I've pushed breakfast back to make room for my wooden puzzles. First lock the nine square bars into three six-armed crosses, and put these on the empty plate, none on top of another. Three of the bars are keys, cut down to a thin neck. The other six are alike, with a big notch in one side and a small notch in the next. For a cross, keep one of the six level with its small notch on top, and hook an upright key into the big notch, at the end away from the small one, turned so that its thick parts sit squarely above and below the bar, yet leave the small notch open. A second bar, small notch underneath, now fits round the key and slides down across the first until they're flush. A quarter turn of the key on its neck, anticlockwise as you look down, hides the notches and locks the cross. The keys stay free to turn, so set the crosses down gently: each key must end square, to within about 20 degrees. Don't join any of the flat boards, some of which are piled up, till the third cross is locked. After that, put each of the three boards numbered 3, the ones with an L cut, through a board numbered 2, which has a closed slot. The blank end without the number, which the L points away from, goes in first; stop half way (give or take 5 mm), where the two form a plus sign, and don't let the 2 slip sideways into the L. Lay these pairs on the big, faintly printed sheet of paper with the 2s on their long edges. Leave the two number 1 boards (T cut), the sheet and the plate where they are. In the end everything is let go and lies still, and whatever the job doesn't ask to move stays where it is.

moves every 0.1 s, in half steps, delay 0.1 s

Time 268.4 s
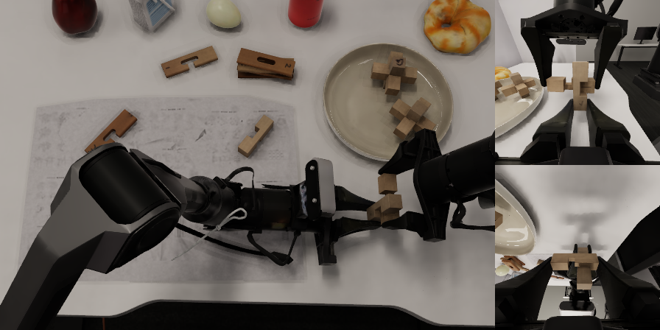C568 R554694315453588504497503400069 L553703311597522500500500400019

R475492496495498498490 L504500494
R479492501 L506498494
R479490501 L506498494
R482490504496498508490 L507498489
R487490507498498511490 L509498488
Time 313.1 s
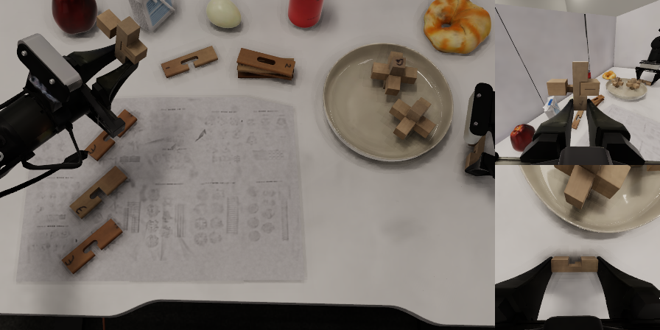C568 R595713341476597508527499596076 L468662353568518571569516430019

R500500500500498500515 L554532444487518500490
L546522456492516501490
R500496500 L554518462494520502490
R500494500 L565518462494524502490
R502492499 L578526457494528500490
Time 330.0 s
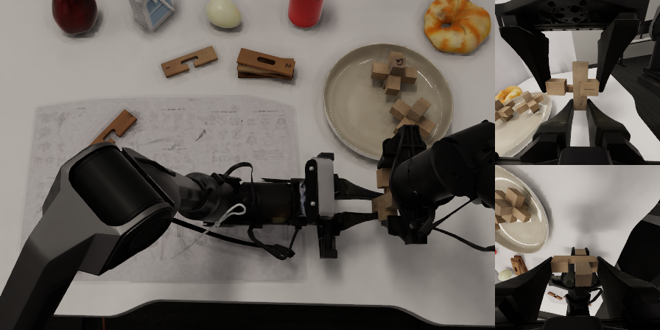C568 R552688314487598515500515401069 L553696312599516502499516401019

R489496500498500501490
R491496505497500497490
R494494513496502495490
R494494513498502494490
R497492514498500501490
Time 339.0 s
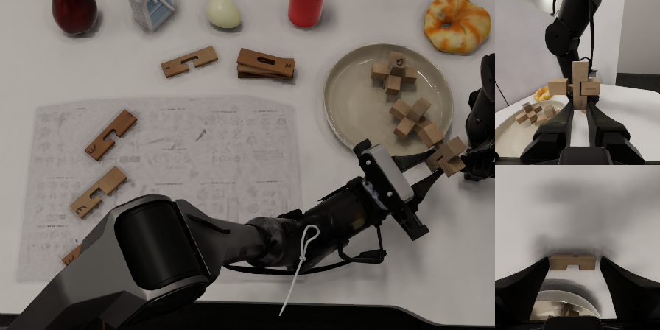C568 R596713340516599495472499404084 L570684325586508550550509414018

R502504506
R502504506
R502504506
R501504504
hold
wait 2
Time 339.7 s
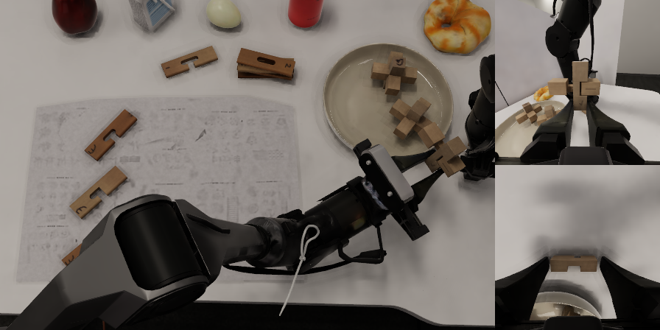C568 R596714341516599496472500404084 L570684325586508550550509414018

hold
R500500500500500500474 L500530500499500503490
R500500500500500500474 L500560500496498506490
R500500500500500500487 L499582503496498506490
R500498500500500500488 L501558502
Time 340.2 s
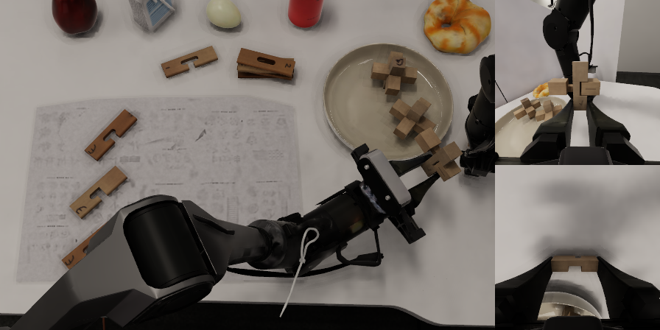C568 R596714341516599496472500404069 L570692324586511551550509414018

R500496500500500500488 L501524502
R500488500500500500488 L501498504
R500478500 L503488503
R498458501500494500490 L501492504
R496440501500488500490 L501492504
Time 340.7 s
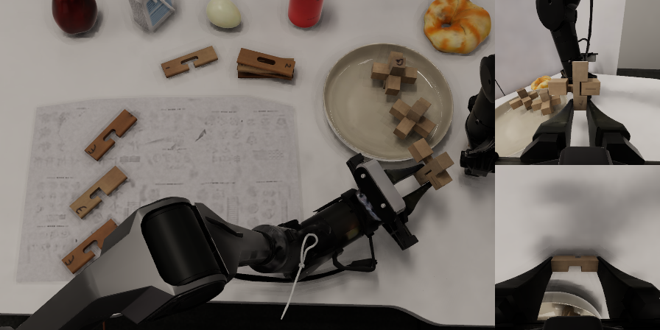C568 R596713340516599495472500404069 L570696324585512551550510414018

R491436503502474499490 L501494504
R484442503504462501490 L501496502
R480446503504454501490
R475450501503450501490
R470450498503450501490
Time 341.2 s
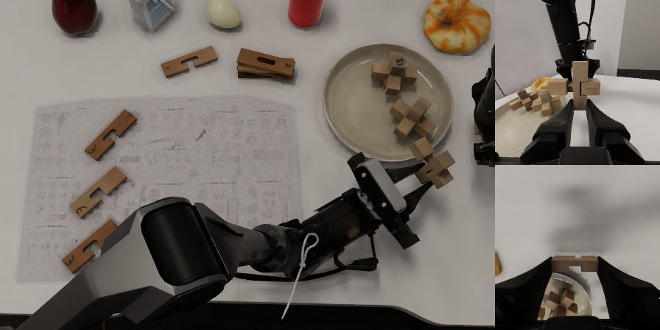C568 R595702342517599501492503400069 L570696324585511551550510414018

R467448497503450501490
R463448496501450502490
R460448495501450502490
R457446494501452502490
R454444495503452501490
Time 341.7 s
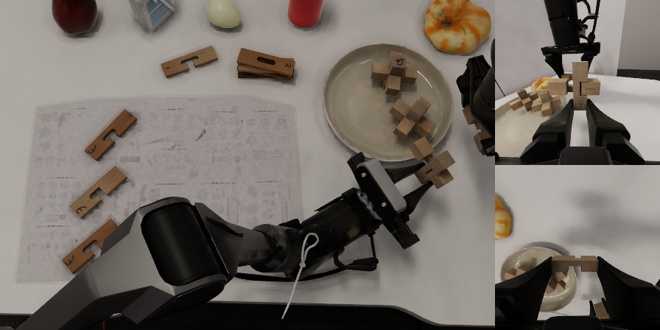C568 R589692342515598510529505404069 L570696324585511551550510414018

R452444496503452501490
R452444496503450503490
R451444499503450503490
R451444499503450503490
R451446499505450502490
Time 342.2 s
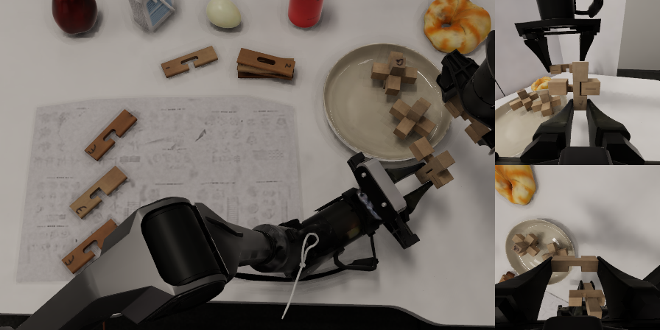C568 R581683342510598515559506419069 L570696324585511551550510414018

R450448497505450502490
R452450496505450502490
R452452496505450502490
R456456495505450502490
R457460494505450502490
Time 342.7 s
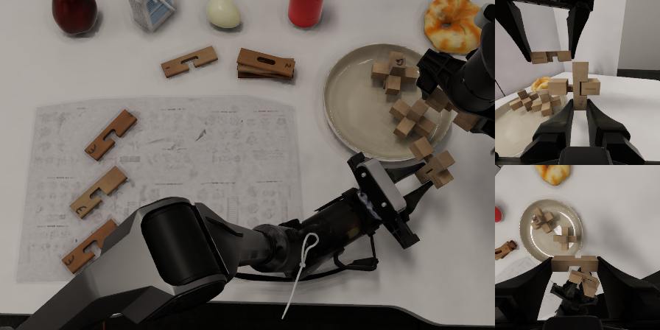C568 R573676341504598519582508444069 L570696324585511551550510414019

R461466493506450504490
R463470492506450504490
R469474490506450504490
R473482489503450503490
R479490484503450503490
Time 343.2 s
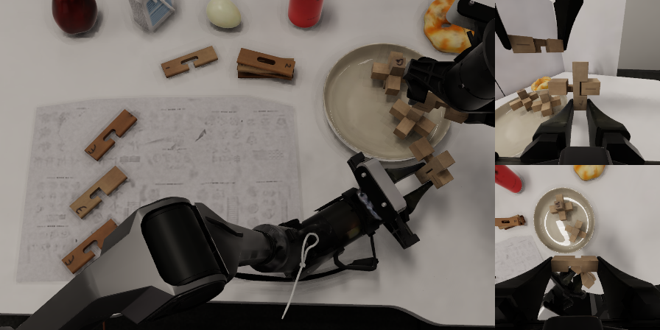C568 R568672340497598521595510471069 L570696324585511551550510414019

R483498483503450503490
R493510479505460502490
R500516481506470504490
R501516485506480504490
R500512489506488504490
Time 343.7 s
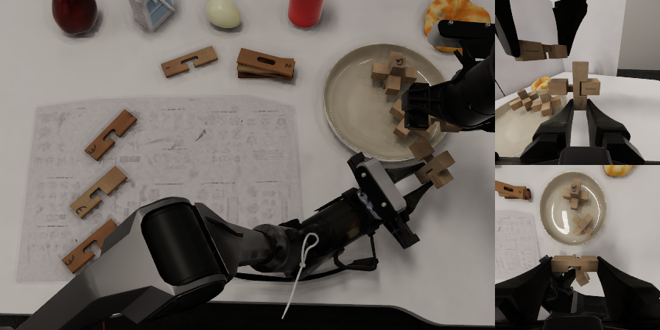C568 R567676335490598518599510500069 L570696324585511551550510414019

R500508494506494504490
R498504494505498502490
R499502496505498502490
R499502496506500504490
R501504496506498504490
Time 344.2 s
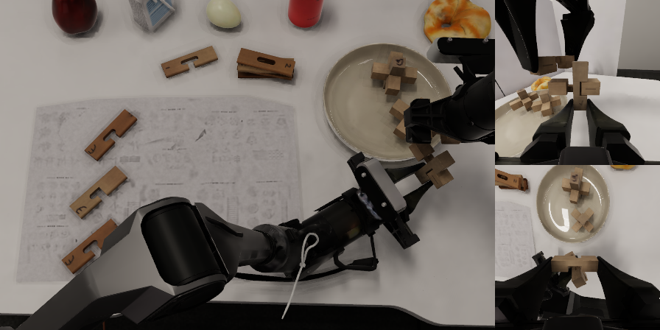C568 R568680333489598519599511502069 L570696324585511551550510414019

R499500498505498502490
R496496501505498502490
R495492504505500502490
R495490504505500502490
R495490504
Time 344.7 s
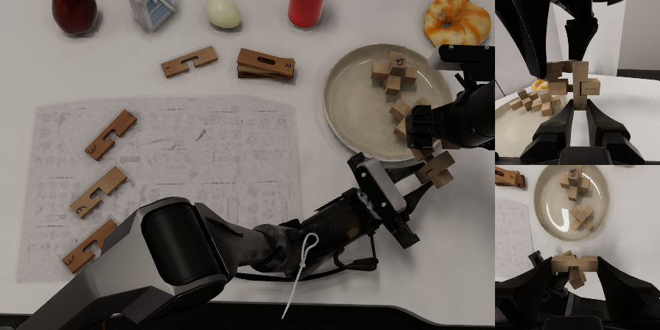C568 R569681332489598519599511502069 L570696324585511551550510414019

R494490502
R494492502
R496494501
R496498501
hold
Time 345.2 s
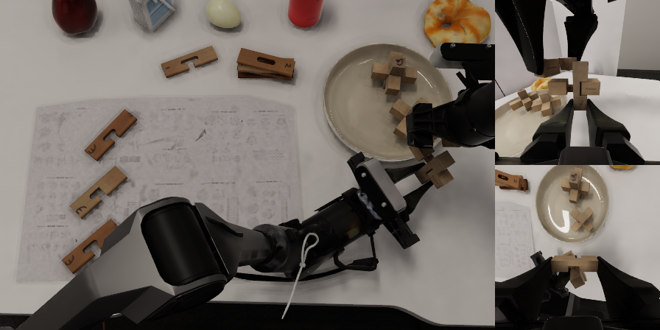C568 R569680332488597521599512502069 L570696324585511551550510414019

hold
hold
R506500492497498503490
R509502484494496506490
R513502478494498506490
R514506474495498504490
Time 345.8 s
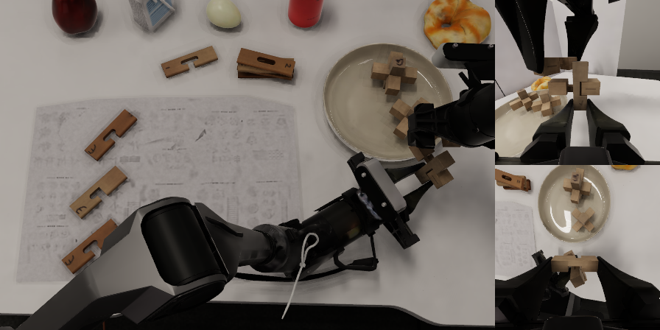C568 R569680332486597521599514504069 L570696324585511551550510414019

R506506476
R500504483
R493502486
R486502486
R486502486497494499490
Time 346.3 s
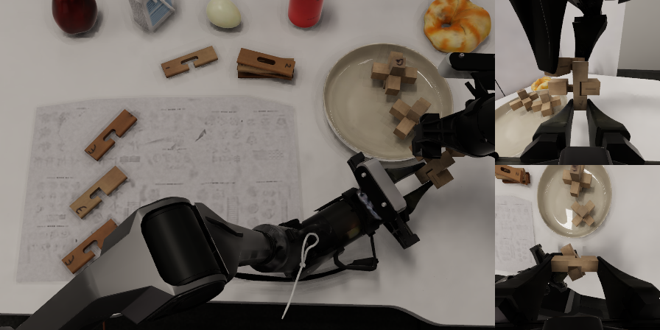C568 R569680328484597519599515505069 L570696324585511551550510414019

R490502489499486498490
R490502489502472499490
R490502489504460499490
R492502488504454499490
R490502489502452499490
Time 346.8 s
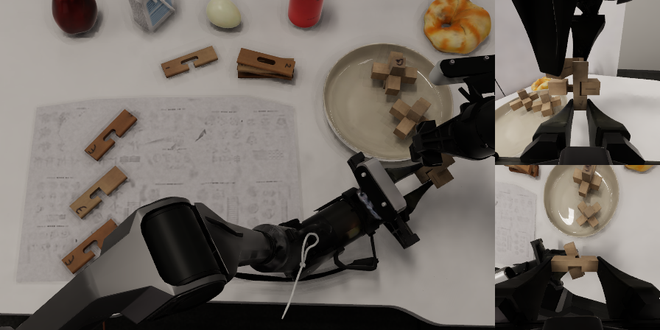C568 R569680328483597520597513521069 L570696325585511551550509414019

R492502488502452499490
R495502485502452499490
R498504484500466500490
R502506482496480501490
R508506482494494502490
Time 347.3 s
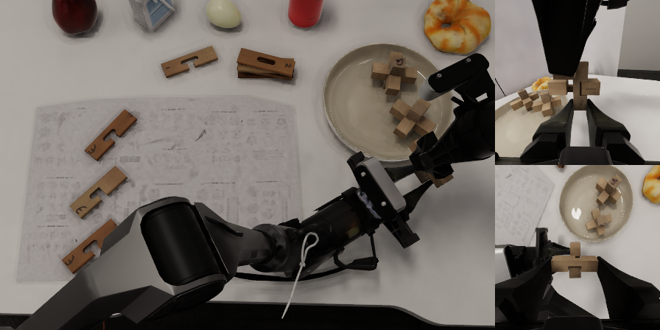C568 R568679327478596519586510551069 L570696325585511551550509414019

R513506483492500503490
R512506485492502503490
R507506489494502502490
R505510490
R503514490
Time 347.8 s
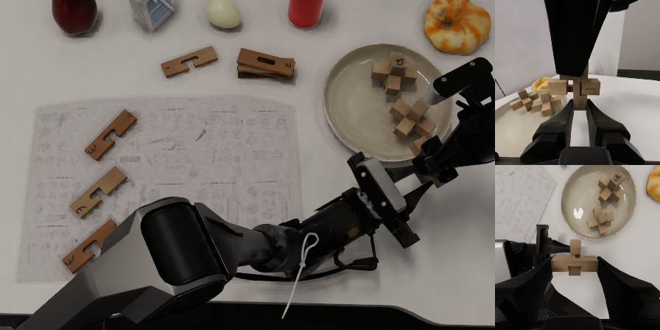C568 R568680326476596518586512550069 L570696324585511551550509414019

R499518492
R498520494
R497524497
R497526497
R497522499
